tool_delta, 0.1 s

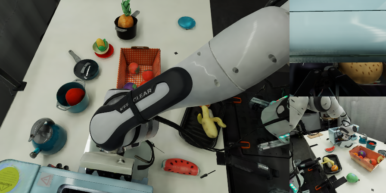R -109 661 -18, -13 55 -82, -99 0 16, 68. Camera 748, 1 89 46, 100 -2 0

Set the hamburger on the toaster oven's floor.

R500501499500500500460
